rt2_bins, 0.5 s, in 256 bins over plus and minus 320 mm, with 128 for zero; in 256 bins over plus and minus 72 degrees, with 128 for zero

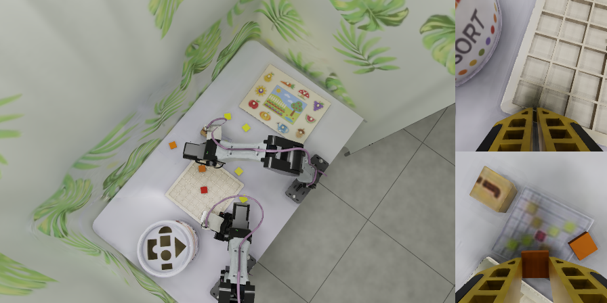R 353 -99 41, 21 -26 -94, -76 -65 1, 24. L 178 121 19, 54 19 -82, 33 -94 0, 4. Camera 155 66 1352, 11 -14 -98, -78 -62 0

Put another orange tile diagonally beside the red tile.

0 119 167 127 129 124 136 201 128 128 128 128 128 128 247
